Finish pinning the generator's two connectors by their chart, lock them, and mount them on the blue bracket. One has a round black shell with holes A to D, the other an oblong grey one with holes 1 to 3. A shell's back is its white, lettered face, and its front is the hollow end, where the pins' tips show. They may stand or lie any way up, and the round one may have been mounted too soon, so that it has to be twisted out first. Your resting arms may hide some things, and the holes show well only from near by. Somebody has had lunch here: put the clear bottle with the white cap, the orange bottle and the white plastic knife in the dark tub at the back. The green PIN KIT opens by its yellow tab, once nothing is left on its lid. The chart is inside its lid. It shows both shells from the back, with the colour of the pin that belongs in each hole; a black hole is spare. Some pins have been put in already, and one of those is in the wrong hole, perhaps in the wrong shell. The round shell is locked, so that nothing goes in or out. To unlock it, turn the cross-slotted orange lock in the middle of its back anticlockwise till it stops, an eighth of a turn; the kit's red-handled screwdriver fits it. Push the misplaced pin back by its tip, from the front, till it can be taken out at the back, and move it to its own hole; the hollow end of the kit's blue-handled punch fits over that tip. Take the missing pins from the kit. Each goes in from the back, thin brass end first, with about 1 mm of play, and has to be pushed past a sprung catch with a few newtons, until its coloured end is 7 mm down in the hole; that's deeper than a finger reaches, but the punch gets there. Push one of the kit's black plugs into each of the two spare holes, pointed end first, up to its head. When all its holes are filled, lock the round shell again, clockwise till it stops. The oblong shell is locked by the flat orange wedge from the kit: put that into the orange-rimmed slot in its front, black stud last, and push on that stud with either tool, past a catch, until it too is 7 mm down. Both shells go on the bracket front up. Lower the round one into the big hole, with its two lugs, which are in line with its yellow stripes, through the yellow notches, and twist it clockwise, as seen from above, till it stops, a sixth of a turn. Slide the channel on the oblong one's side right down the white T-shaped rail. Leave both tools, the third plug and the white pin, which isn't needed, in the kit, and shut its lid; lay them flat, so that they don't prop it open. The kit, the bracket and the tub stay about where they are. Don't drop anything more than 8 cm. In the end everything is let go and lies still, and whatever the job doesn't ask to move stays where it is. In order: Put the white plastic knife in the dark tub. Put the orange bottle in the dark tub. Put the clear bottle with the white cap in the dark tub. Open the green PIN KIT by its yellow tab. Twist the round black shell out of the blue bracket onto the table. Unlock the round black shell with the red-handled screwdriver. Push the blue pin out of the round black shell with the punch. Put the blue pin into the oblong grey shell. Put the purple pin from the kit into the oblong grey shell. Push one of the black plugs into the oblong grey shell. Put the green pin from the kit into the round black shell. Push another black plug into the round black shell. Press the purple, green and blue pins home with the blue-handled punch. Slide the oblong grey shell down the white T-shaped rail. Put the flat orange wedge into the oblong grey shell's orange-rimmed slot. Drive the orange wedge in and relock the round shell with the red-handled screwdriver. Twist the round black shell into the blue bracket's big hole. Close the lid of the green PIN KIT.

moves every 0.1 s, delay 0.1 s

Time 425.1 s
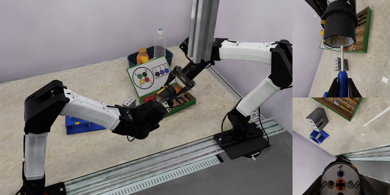C541 R523690476431569477566546441056 L504693456511538592550578462015

L497500501
L497500501
L497500501
L497500501
L497500501
L497501500
L498502500
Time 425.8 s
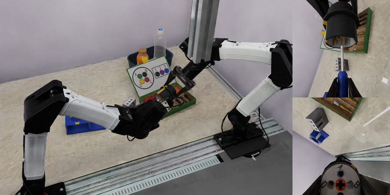C541 R523690476431569477566546441056 L504693456511537592550578462015

L499502500
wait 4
L501502501
L501503501
L502504501
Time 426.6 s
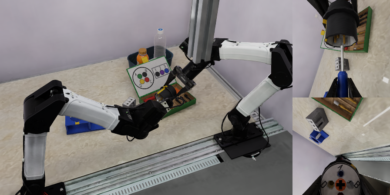C541 R523690476431569477566546441056 L504693456511537592550578463015

L501504501
L501504500
L501505500
L500505500
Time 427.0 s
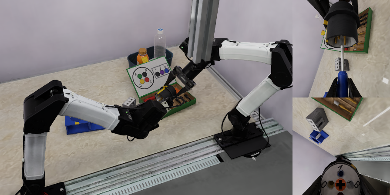C541 R523690476431569477566546441056 L504693456511537592550578463015

L501505500
L500505500
L500505500
L500505500
L500505500
L500504500
L500504500
L500504500
L500503500
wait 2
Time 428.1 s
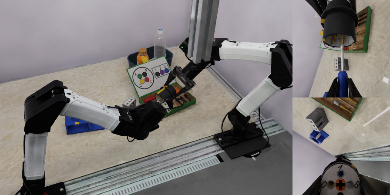C541 R523690476431569477566546441056 L504694456511537592549578462015

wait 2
L501499501
hold
L503499502
L503499502
L504498503
L505496504
L506494505
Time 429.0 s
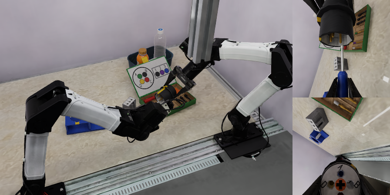C541 R523690476431569477566546441056 L504695456510538592549579462015

L507493505
L507491506
L507490505
L506490505
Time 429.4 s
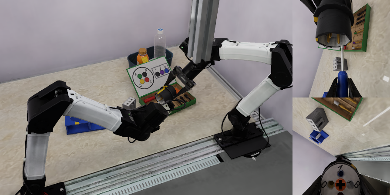C541 R523690476431569477566546441056 L504696456510538592548579462015

L505491504
L505491504
L506491504
L505491504
L505491504
L505491503500500497490
L505492502500500496490
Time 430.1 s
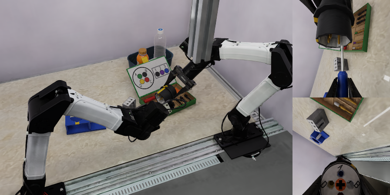C541 R523690476431569478566546441056 L505696457509538592547580462015

L505492502500500496490
L505493501501500495490
L505494501501500495490
L505494501501500495490
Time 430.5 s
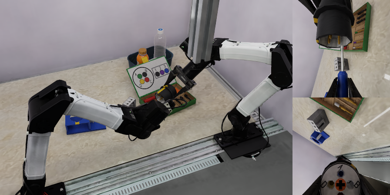C541 R523690477431569478566547441056 L505695457509539592546580462015

L504494501501500495490
L504494501501500495490
L504494501501500495490
L504494501501500495490
L504495501501500496490
L504495500501500496490
L498501499
R502504504501502498490 L495503498
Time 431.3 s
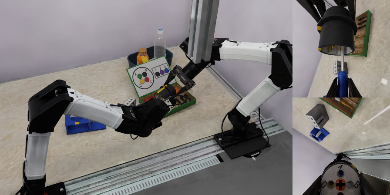C541 R523688475430567475566547441056 L507693458512537592551577462015

R502504504502502497490 L495503498500499503490
R502504504502502497490 L495503498500499503490
R502504504502502497490 L492504493500500503490
R502503503501502498490 L489505489500500503490
R502503503501502498490 L488505489500500503490
R502503503 L485505488500499503490
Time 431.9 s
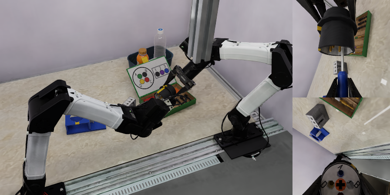C541 R523689475430567476566547442056 L507693458512537592552577462015

R501502502 L484503486500500504490
L484501486500500504490
L485501488500500505490
L486503491500500505490
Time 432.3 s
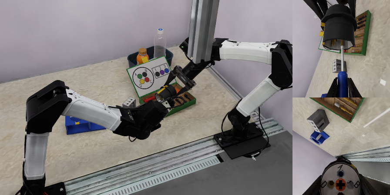C541 R523690476432570479566547441056 L506693456513536592554576463015

R498497498 L487511492499500508490
R498496499 L487516492498501510490
R498496499 L488517494497501510490
R498496499 L490517497497501510490
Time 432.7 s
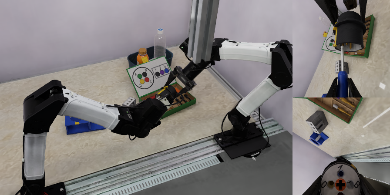C541 R524690476432570479566546441056 L505690456513534593557575465015

R498496498 L493515499497501510490
R498496498 L495513501497501509490
R498497498 L495513500497501509490
R498498499 L495513500497501509490
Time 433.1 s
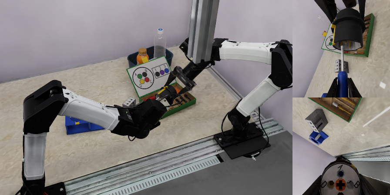C541 R524690476432570477566546441056 L505691456512534593556575465015

R498498500 L496513499497501509490
R499498501 L496513499497501509490
L496513499497501509490
L496513499497501509490
